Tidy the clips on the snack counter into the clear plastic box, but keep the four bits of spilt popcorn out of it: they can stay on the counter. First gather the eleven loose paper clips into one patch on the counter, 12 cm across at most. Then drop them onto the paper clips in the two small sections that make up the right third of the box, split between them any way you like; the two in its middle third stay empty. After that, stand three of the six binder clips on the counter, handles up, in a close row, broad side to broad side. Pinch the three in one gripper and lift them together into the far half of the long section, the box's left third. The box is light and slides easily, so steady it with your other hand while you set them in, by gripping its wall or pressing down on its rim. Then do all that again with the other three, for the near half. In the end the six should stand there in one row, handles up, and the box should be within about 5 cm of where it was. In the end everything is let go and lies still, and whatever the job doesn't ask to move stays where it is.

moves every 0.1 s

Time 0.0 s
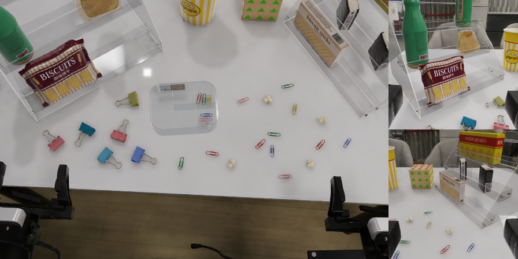C569 R572671291500510599600499500089 L430669298507503600600505493090

R494502501494497504460
R489505502488495508460
R483506503483492510460
R480499504483491511463
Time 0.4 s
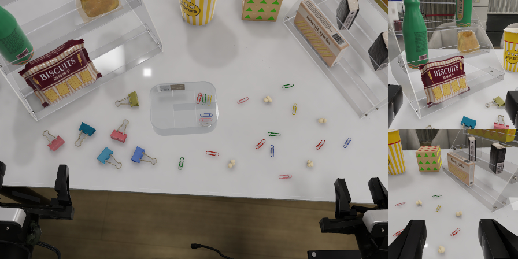C569 R569676291493525597600506505036 L430669298507503600600505493090

R477496505483491509476
R475497506482490508490
R473499506481490506500
R472500507481490505500
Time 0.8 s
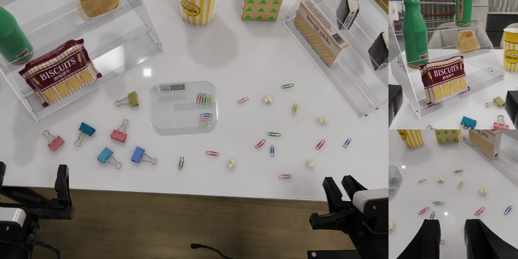C569 R562679292482543588598514513019 L430669298507503600600505493090

R470501507480491503500
R469501508480492502500
R467502508480493500500
R467503509480494498500
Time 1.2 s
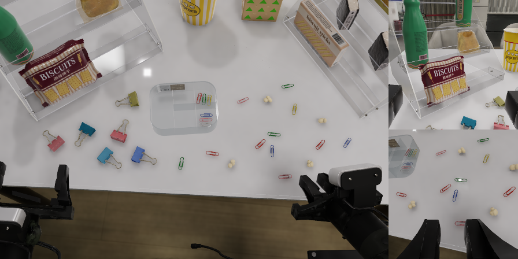C569 R552682293471563572596522519019 L430669298507503600600505493090

R466505510480495496500
R464507510480496495500
R461508510481497494500
R461509510482498493500
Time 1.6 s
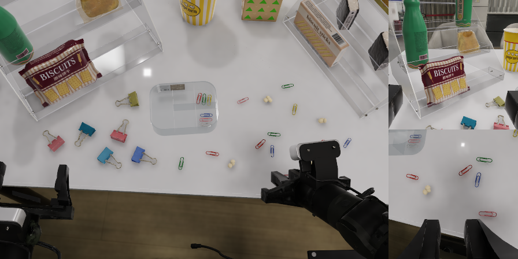C569 R538688297471582550596523518019 L430669298507503600600505493090

R470505508487499494500
R471505508489500494500
R468506508489501493500
R465507508488502492500
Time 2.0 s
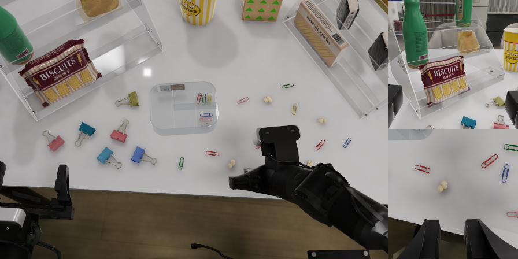C569 R527693299476590536597520515019 L430669298507503600600505493090

R465507508490503492500
R466507507491504492500
R466506507492504492500
R466505508494505492500
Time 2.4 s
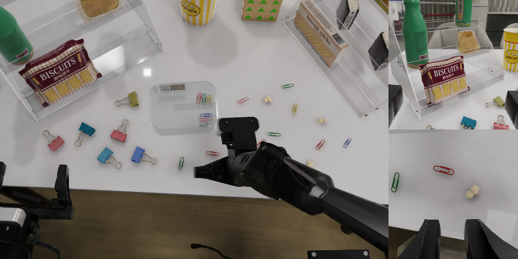C569 R515699302483595526598515510019 L430669298507503600600505493090

R466504507496506492500
R468503507497507493500
R482496505499505495500
R485493505500505495500
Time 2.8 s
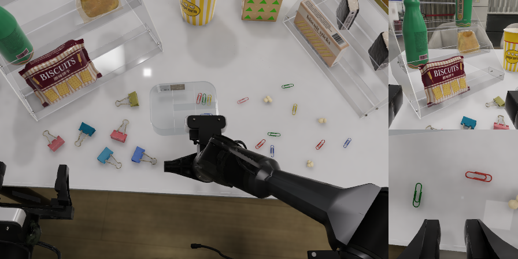C569 R502706304491597520600509502019 L430669298507503600600505493090

R486491505500506495500
R485490505500506495500
R488488505501506496500
R492485504501505496500
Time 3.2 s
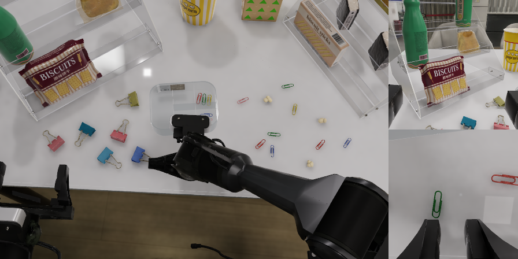C569 R495710306495598518600506496019 L430669298507503600600505493090

R495483504502505496500
R498481504502506496500
R500480504503506496500
R500479504503506496500
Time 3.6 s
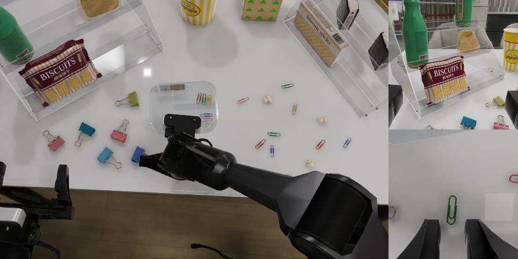C569 R492712307498598518599504490019 L430669298507503600600505493090

R500478504503506496500
R500478504502506496500
R503477503502505497500
R506475503503503497500
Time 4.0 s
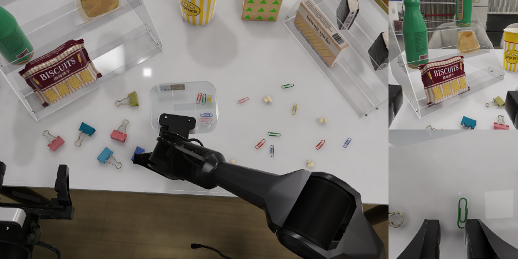C569 R489714307500598518599502485019 L430669298507503600600505493090

R508474502503501497500
R508473502503501498500
R508473503503500498500
R508473503503500498500
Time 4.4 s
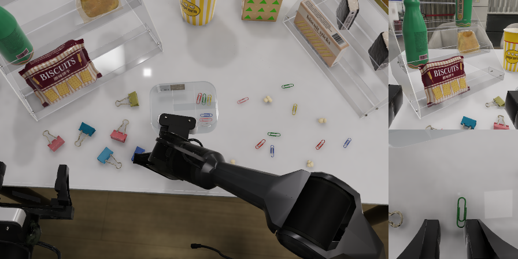C569 R490713307501598518599502485019 L430669298507503600600505493090

R507475502503500498500
R506482501
R505491500
R503497500
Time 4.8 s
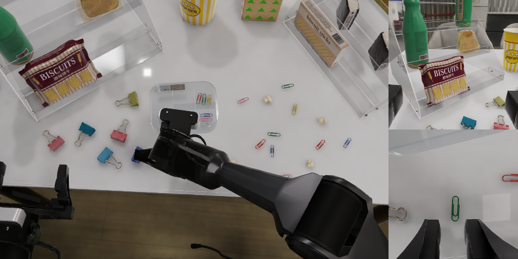C569 R491707308502598520599501485019 L430669298507503600600505493090

hold
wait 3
R501506505
R502510509500500501500
R502513511
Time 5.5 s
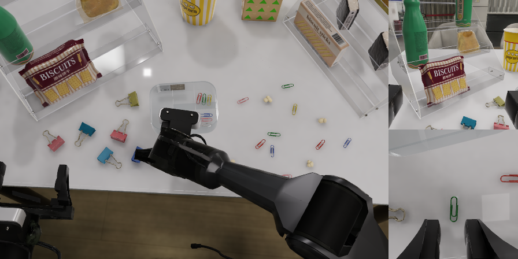C569 R491708308503598520599501485019 L430669298507503600600505493090

R502512509
R502513507
R502514506
R502515506500499501500
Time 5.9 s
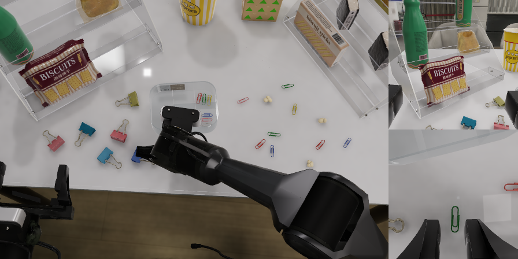C569 R491710310502598520599501484019 L430669298507503600600505493090

R502515506
R503515505
R503515503
R503513502
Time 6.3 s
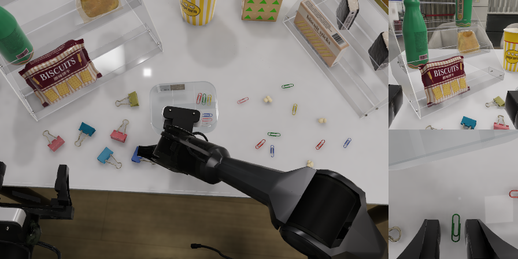C569 R491713311501598521599502485019 L430669298507503600600505493090

R502510502
R502508502
R502507502
R502507502
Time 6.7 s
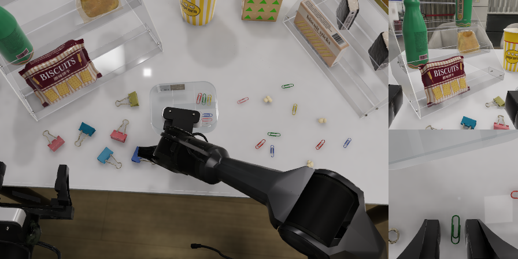C569 R491713311501598521599502485019 L430669298507503600600505493090

R502506502
R502506501
R502504500
R502503500
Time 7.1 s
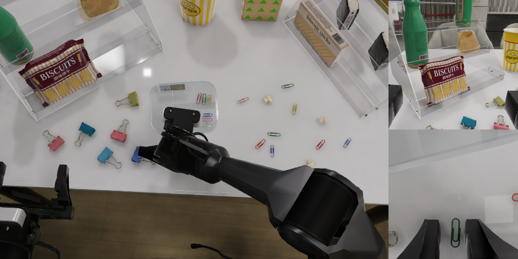C569 R492714311501598521599502485019 L430669298507503600600505493090

R502503500
R502503500
R502503500
R502503500
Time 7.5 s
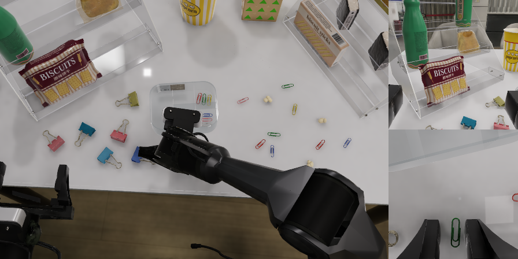C569 R492714311501598521599503485019 L430669298507503600600505493090

R501503500
R501503500
R501502500
R501502500
R501503500
R501502500500501500495
R501502500500501500495
R501502500500501500495
R500502500500500500495
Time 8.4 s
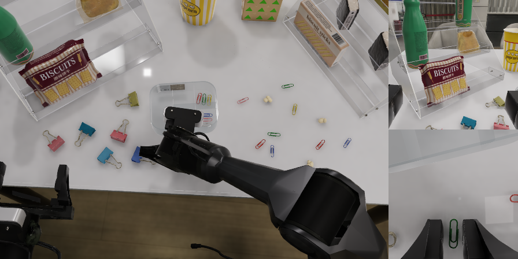C569 R492714312501598521599502485013 L430669298507503600600505493090

R499502499500500500495
R499502499500500500495
R499502499500500500495
R498502499500500500495
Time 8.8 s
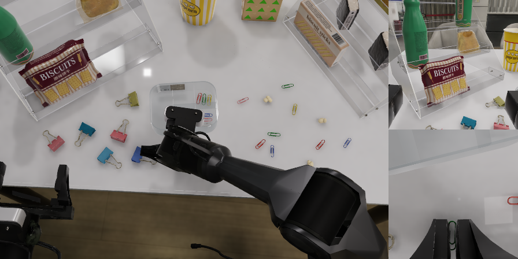C569 R493714312501598521599502485004 L430669298507503600600505493090

R498502498
R498501498
R498502498
R498502498
R498490498499500500508
R498479498
R499481498
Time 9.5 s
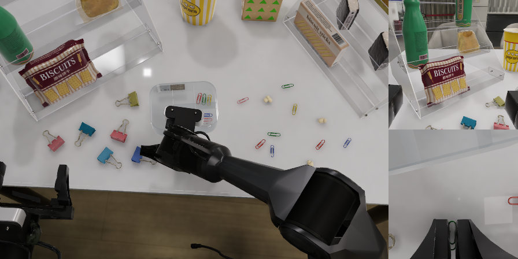C569 R493714312502598521599502485004 L430669298507503600600505493090

R498482498
R497484498
R497484499
R496484499
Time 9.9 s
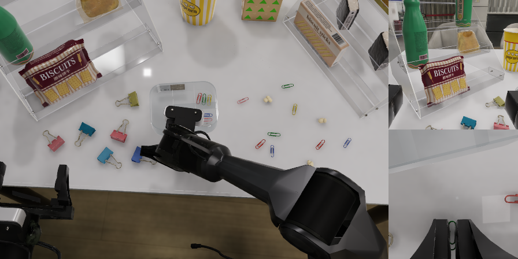C569 R493713312502598520599501485004 L430669298507503600600505493090

R496484499
R497486499
R498490499
R498495499
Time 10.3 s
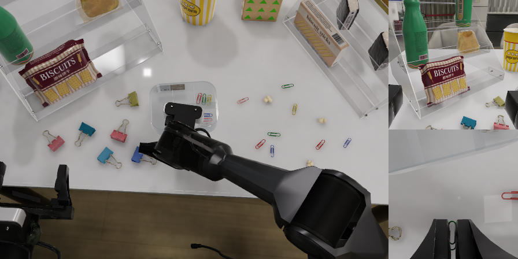C569 R492710312501598520599502484004 L430669298507503600600505493090

R499498500
hold
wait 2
R508497502
R516495505
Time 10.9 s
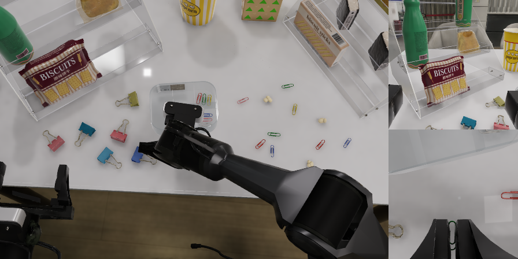C569 R493709312501598521599502485004 L430669298507503600600505493090

R529496508500499499500
R540500511
R537503511
R537504511500499499500
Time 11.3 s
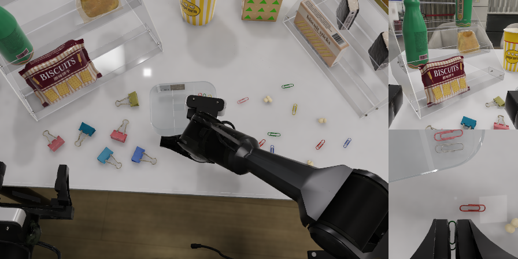C569 R504707314502598520599501485004 L430669298507503600600505493090

R538505512
R541505512
R543506513500499499500
R543506513
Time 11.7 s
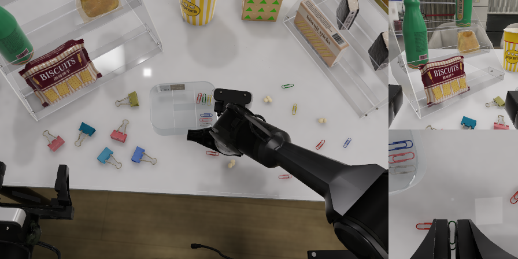C569 R518706318503598520599500486004 L430669298507503600600505493090

R543506513
R543507512500498500500
R543507512
R541508512
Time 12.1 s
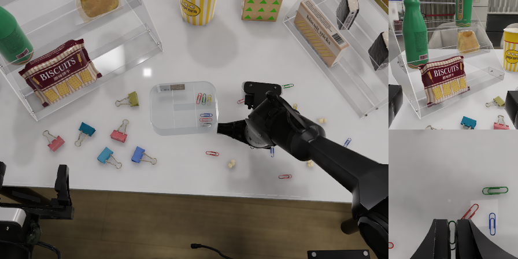C569 R533706321503598520599500487004 L430669298507503600600505493090

R528508508
R524509506500499500500
R522509506
R523510507
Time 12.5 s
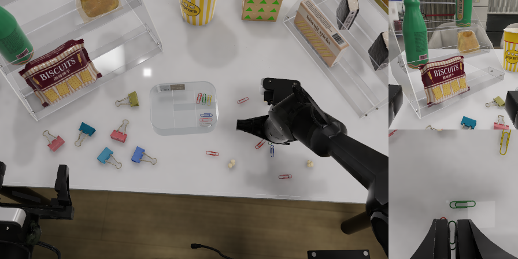C569 R540707323503598521599499489004 L430669298507503600600505493090

R520510506
R516510504
R510509503499500500500
R508510502
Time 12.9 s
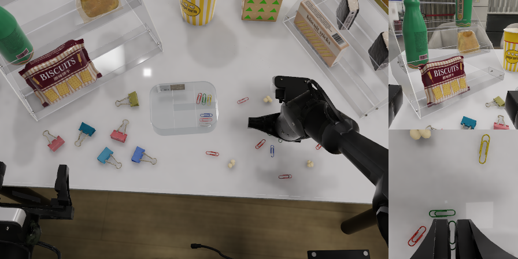C569 R546708325503598520599499489004 L430669298507503600600505493090

R506512502
R507514502
R507515501
R507517501
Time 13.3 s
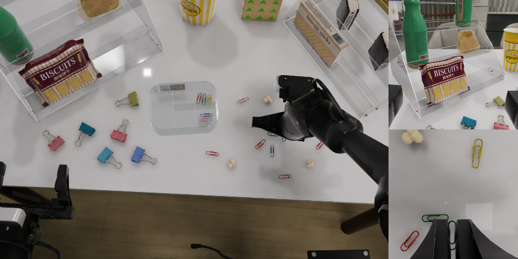C569 R548708326503598521599499489004 L430669298507503600600505493090

R506517500
R503515500
R502513499
R501512499
